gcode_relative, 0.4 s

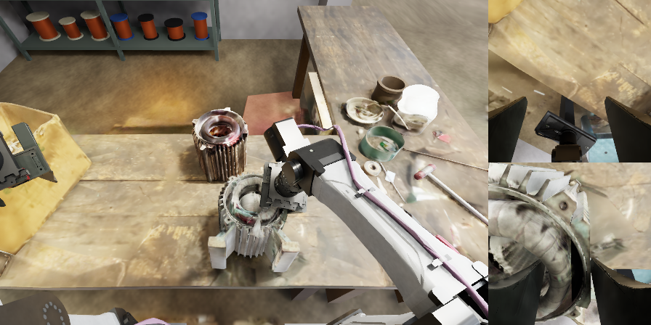R 272 -94 164, 32 11 -94, -10 -98 -15, 51. L 239 398 308, 42 27 -87, 57 -82 2, 87. Camera 0 -18 707, 60 0 -80, 0 -100 0

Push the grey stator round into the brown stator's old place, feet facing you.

T1 G91 G1 X4.5 Y8.6 Z-0.3 A-3.3 B0.0 C0.9 S45.4
T2 G91 G1 X0.0 Y0.0 Z0.0 A0.0 B0.0 C0.0 S86.8
